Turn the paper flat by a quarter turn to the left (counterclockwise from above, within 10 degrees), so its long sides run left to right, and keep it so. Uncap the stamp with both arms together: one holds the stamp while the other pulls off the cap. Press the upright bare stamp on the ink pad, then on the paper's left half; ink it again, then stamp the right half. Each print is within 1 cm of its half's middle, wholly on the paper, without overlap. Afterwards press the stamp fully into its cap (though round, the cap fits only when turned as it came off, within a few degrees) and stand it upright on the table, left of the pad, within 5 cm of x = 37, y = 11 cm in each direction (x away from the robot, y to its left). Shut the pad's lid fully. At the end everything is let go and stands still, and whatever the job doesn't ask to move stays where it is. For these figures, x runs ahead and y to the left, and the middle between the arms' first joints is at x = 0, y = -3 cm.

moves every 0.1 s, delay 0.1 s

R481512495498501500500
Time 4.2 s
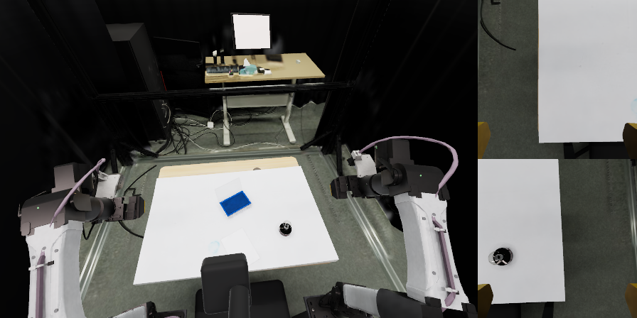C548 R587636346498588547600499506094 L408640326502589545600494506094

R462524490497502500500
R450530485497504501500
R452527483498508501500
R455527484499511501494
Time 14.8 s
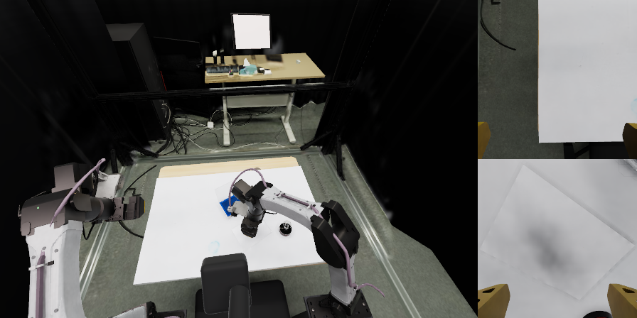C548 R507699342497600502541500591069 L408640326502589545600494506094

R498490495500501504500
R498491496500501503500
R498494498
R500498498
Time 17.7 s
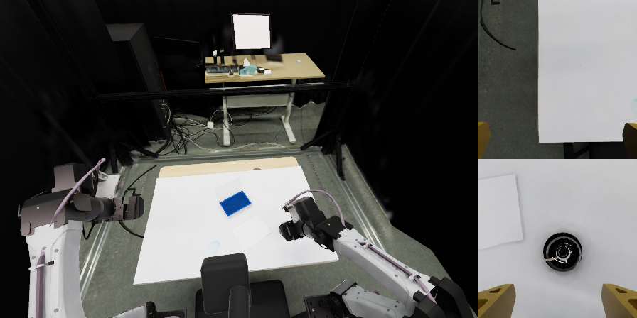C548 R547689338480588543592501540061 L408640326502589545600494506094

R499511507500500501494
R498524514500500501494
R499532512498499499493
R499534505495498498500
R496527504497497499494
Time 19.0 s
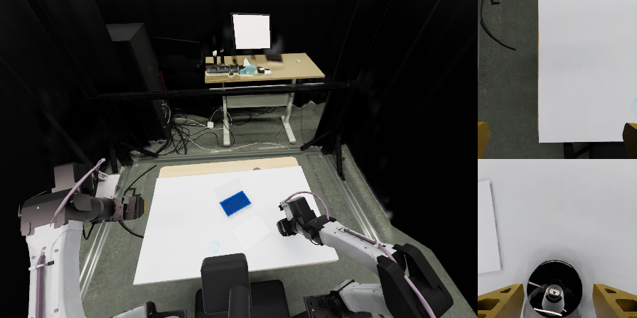C548 R545701346481588544592500539048 L408640326502589545600494506094

R498501498
R499501498
hold
R500501499499500500460
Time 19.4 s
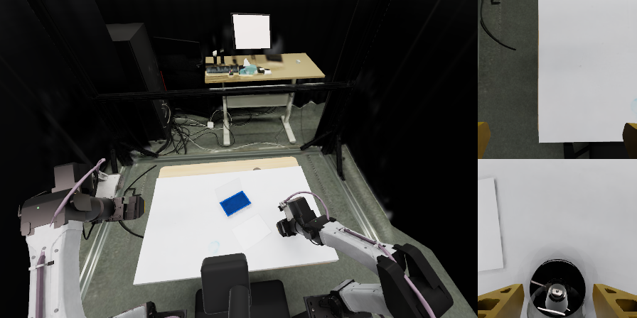C548 R545701345480588543592501540048 L408640326502589545600494506094

R500500499500501500460
R500500500500501500470
R500500500500501500470
R500500500500500500470
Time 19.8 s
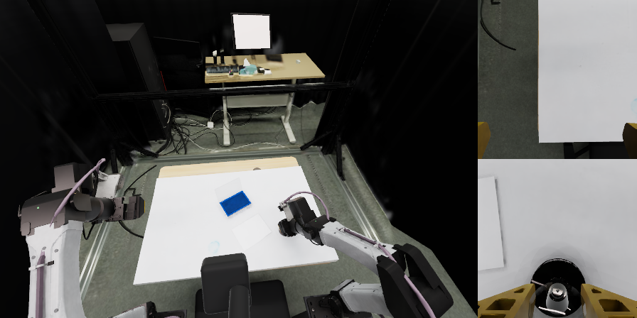C548 R545702345480588543591501540031 L408640326502589545600494506094

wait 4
R500481500 L514511502505508496500
R500461500 L528523503510516493500
R492442504503496501490 L542531501514523490495
R481426516508492504490 L550529500516527488495
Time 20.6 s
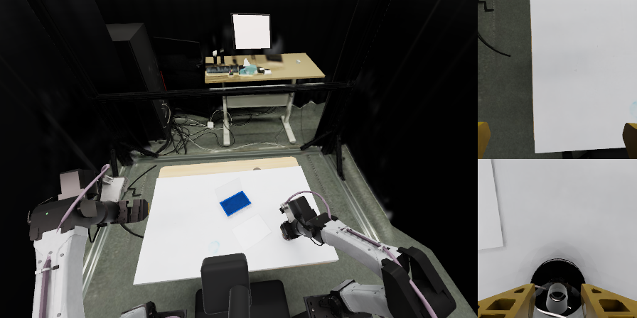C548 R547698341484593535591501540031 L413647328510585552600491497092

R467433519510483506490 L554528500517529487494
R456448515508474505490 L554528500516530486500
R450465508505468504490 L555529499516531486500
R448477506504465503490 L555528499516531486500
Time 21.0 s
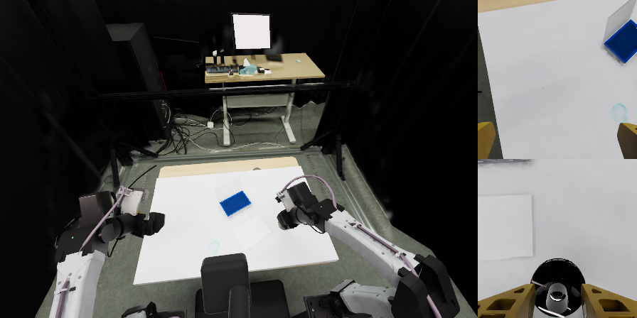C548 R537682345474590535582501557031 L427658330533572561594484469086

R448481504503464503490 L555528497516531486495
R448480503503464503490 L555528496516531486495
R447479504504463504490 L554528494516531486495
R446478504505463505490 L554528493515531486500
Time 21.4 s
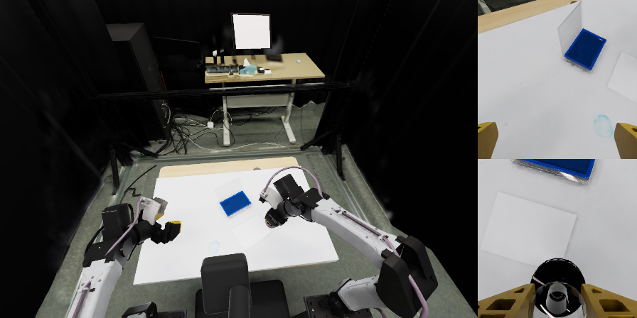C548 R522680345464591523559503581031 L442669333557554561579484440081

R447479503504463505490 L553530492513531486500
R447479503504463505490 L553533490512530486500
R447479502504463505490 L554531491510529486495
R446480502504462506490 L555529491508528487495
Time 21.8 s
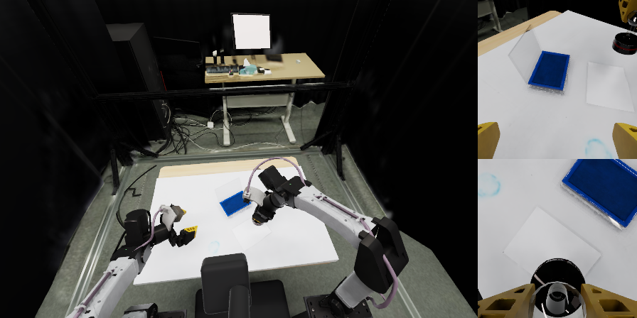C548 R507677345459591507528505596031 L458678335579534551556495417077

R447482498504462506490 L552525493504524488500
R448484495504463507490 L548521494501520490500
R450486491504463507490 L545518497499517492500
R452487489504464508490 L543515500499516493500
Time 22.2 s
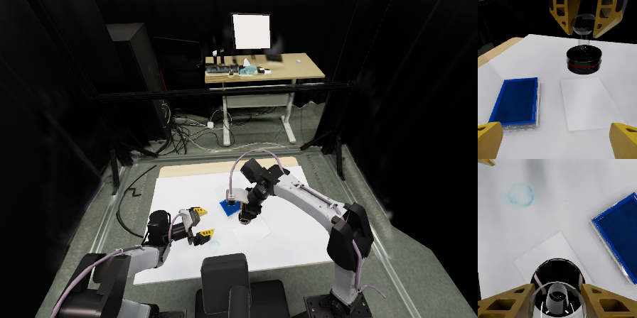C548 R492676343459591491493507599031 L474685336591522534535500406075

R465488492504474508490 L529506503499511495500
R478489496504484507490 L515498503499506496500
R488489498503492506490 L506493501500503497500
R490489500502495505490 L505494501500503498500
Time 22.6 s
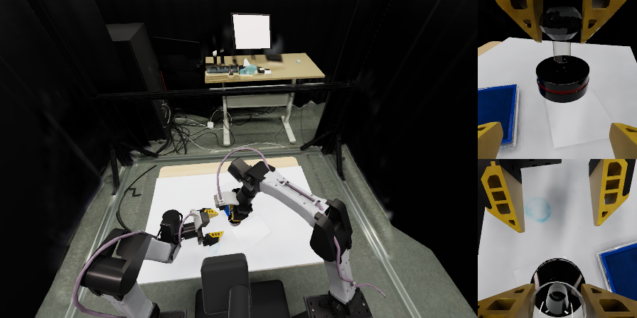C548 R486675340459590484473505596031 L480688336594519528528498404075

R491490499501496504490 L505495500500503498500
R491491499501497505490 L505495500501503498500
R492493499501498504490 L504497500
R495496498 L502498500
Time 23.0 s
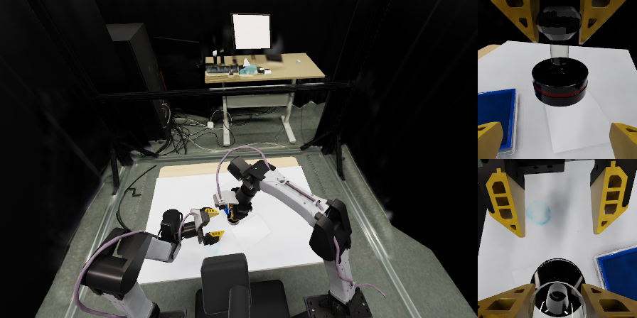C548 R485673340457589483471504596031 L481687336595518526527498404075

R496497499
R498497501
R499498501
R500498501
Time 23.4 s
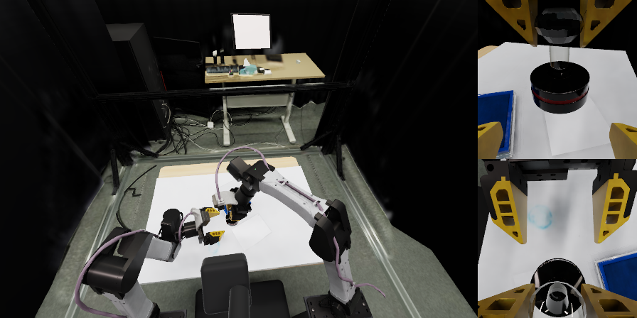C548 R484673340456588483470503595031 L481687336595517525526498403075

hold
hold
L512503504
R500499500 L524505507
L527507509499498501493
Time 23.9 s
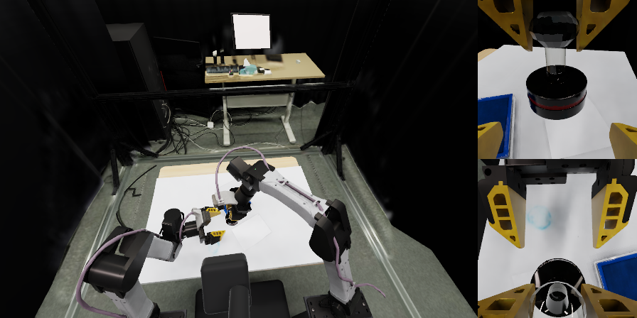C548 R484673340456588483470503595031 L487687336596516522522500403074

R500499500501500499490 L522507511498496501493
L516504512499495501494
R500500500 L514503512499495501500
L507503510499495501500
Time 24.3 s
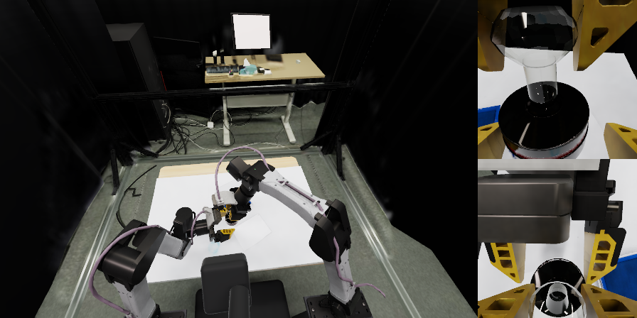C548 R483673340455588483470503595031 L493688338596517522523499403066

L502503508499496501500
L498503506499496501500
L498503505499497501500
L498503504499497501500
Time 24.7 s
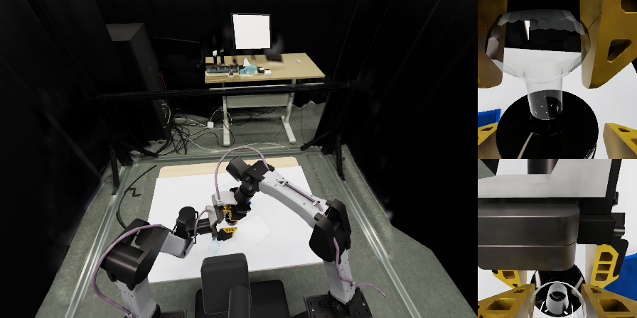C548 R483673340456588484470502595031 L494688339596517523523499403066

L498503504499497501500
L498503503499497501500
L499503502
L499502501
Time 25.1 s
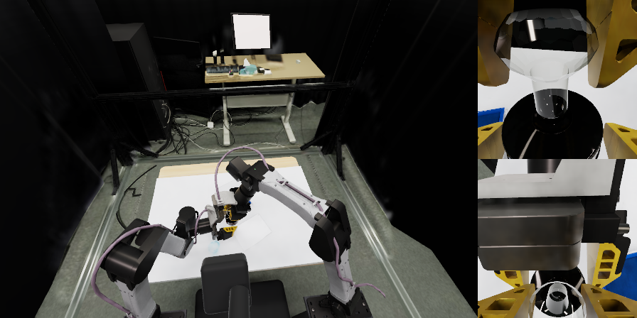C548 R483673340456588484470502595031 L493688340595517526526500403066

L500502500
hold
hold
hold
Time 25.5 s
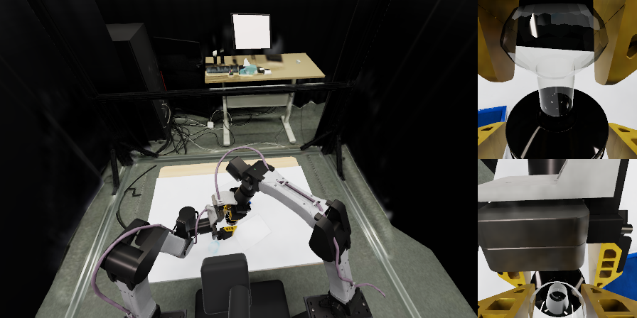C548 R483673340456589484470502595031 L493688341595518526527499404066

L500500499500501500460
L500500499500501500460
L500500499500500500460
L500500500500500500460
